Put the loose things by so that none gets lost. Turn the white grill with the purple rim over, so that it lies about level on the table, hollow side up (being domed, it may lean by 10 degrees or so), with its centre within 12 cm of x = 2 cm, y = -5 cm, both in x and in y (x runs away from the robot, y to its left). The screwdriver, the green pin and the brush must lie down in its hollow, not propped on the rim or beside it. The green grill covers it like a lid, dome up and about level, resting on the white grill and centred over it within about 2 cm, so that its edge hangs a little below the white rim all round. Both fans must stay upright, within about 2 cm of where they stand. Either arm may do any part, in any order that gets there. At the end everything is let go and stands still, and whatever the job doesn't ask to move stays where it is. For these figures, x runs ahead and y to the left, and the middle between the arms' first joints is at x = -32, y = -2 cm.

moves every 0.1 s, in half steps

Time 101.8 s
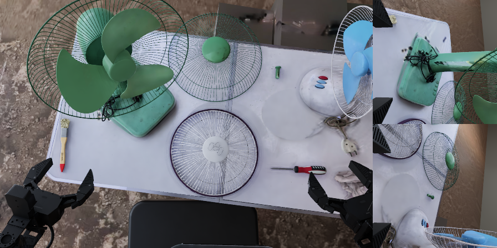C578 R594695267478556580596500527108e587648132 L425701269521559578596500473108e429656136

R481506514498500500460 L509506493507506505460
R465514529496500498460 L521512486513512509460
R446512541496498498460e570524542 L530524477511516509460e488448479
R440512546496496498460e579532555 L530524475513516511460e472444483
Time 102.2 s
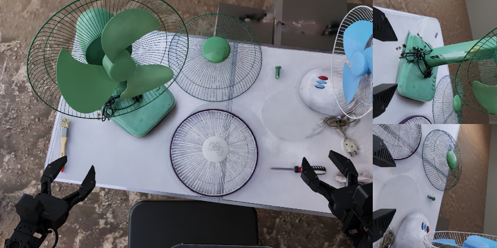C578 R587699273480559578597499525067e595653138 L429702267524553581593511465068e429651133

R436516542494494499460 L530528473511516511460
R438512546496496500460 L530528473511516509467
R436510550496496500460 L532522477515518511480e470474501
R438510548496498498465e531568594 L528524477515516511492e456472506
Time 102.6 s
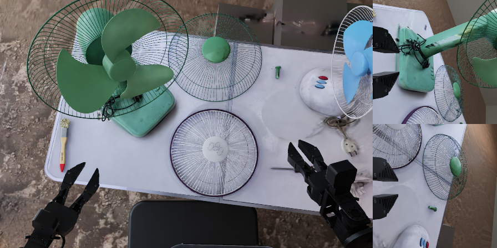C578 R576703281480563575597500526015e602666153 L434706263530546584587524456032e425645132

R438508550498498498478e521566598 L530528473511518511500
R440512548496496498492 L528526475513516511500
R440512550496496500500 L526522479515516511500e475498510
R441510552496498500500 L526520481515516511500e467498513
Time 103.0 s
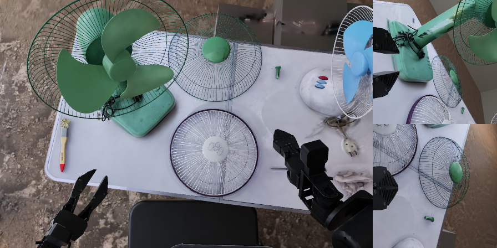C578 R565707289481567572596499527000e602678172 L440710259536539585578537449031e421645134

R438512550496498500500 L530522477513518513500
R438510550496498500500e483534592 L528522477513516511500
R440514546494498501500e486524588 L526520481515516511500
R446520547494498499500 L526520481515516513500e485516513
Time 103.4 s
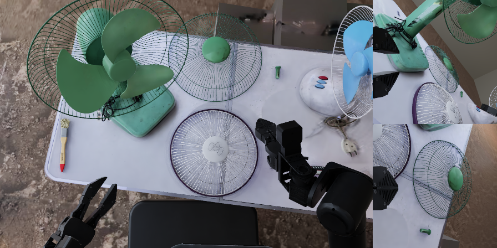C578 R554710299481570569596500527000e597686190 L446714254543534584567550445031e419647136

R444520545496498500500 L527518483515514513500e483514514
R442522544496498500500 L528518481515516511500
R444526543494498499500e478506568 L528520481515516511500
R444524541494498499500e486500570 L525520484515516513500
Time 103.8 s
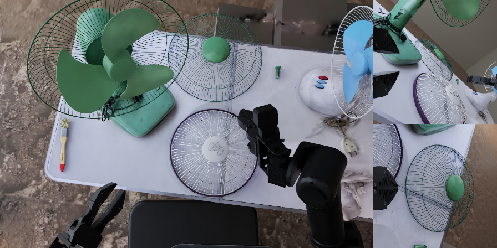C578 R544715306481573566596501528000e590689201 L451717250550529582557560444031e417650138

R450524541494498499500 L525516484515516511500
R453522537 L521514486513514509500
R461518530496500498500 L517512488511510507500
R468516523e506490542 L515508493509508507500
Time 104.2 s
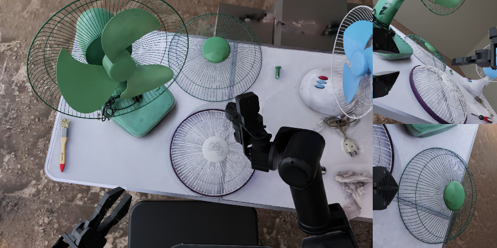C578 R535720313481575563596500528000e585690211 L456720247556525579546570445031e417655140

R476510518e521486536 L512506495507506505500
R497510508 L511506493509506505500e493506509
R498504502 L511510493509508505500e493506509
Re521490514 L513508491507508505500
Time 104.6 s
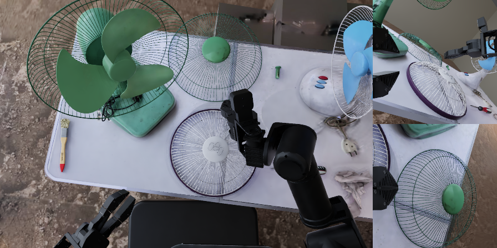C578 R532721315481575563596501528000e588688216 L459722245560523577539575447031e417656142

Re528488515 L510506495507506505500
R506502501 L508504497506504503500
L506504497506504503500
L506504495504504504500
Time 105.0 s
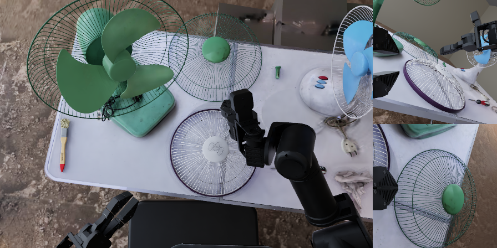C578 R532721315481575563596500528000e591686217 L461723243562522575535578448031e417658142

L506504497504504504500
Re513492511 L504502500
Re513492511 Le492498503
Le490496503
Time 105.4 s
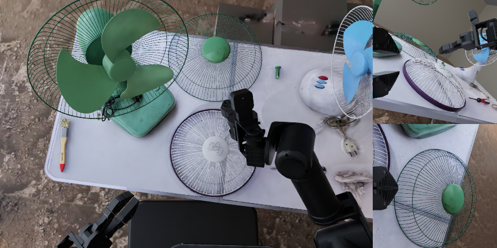C578 R532721315481575563596500528000e593685218 L461723243562522575533580449031e417658143

hold
hold
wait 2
R498516502 L509508491506502503500
R496534502 L515514485513504507500
